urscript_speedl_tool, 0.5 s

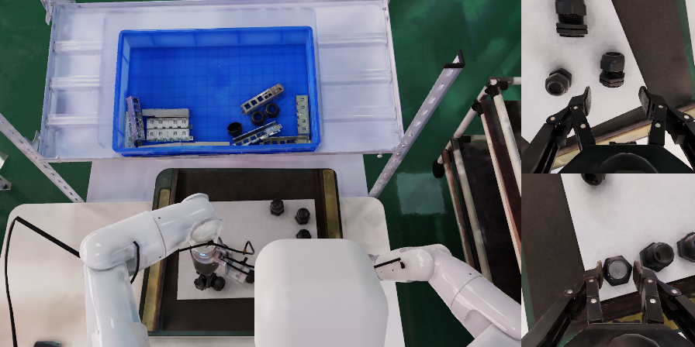R 142 1345 291, -52 85 11, 23 1 97, 36. L -135 1312 284, -4 100 -5, -41 -6 -91, 61. Camera 1441, 0 91 41, 100 0 0

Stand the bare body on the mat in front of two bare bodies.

speedl(in_tool([-0.004, -0.003, 0.016, 0.00, 0.00, 0.00]), a=5) # right
rq_move(255) # right
speedl(in_tool([-0.002, -0.003, 0.105, 0.01, -0.01, 0.05]), a=5) # left
rq_move(88) # left
